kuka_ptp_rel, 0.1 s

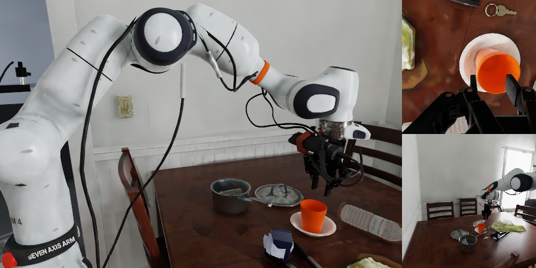R joints -24 41 -10 -82 15 121 -23, 626 -359 172, 3 10 -99, 28 95 10, 40. Camera -125 -592 527, 70 67 -24, 69 -73 -3

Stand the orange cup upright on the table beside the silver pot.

PTP_REL {A1 0.12, A2 0.39, A3 -0.08, A4 0.07, A5 0.11, A6 0.24, A7 -0.02}
